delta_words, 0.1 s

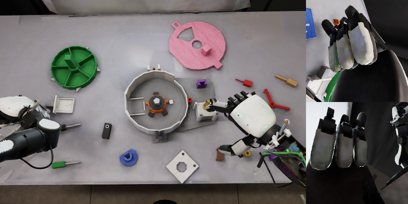R 150 733 185, -82 57 -6, 26 28 -92, 94, tips 29 130 73, 31 13 84, 25 72 2, 41 69 -11, 56 66 -23. L -443 820 198, -14 98 -11, -61 0 80, 59, tips 26 -116 76, 31 -35 84, 11 -76 7, 25 -76 -5, 41 -76 -18. Camera 856, -3 94 33, 100 3 0

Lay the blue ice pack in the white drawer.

R right 0 tipaway 0 L down 9 away 1 tipaway 0 open 7t500500500i500499500
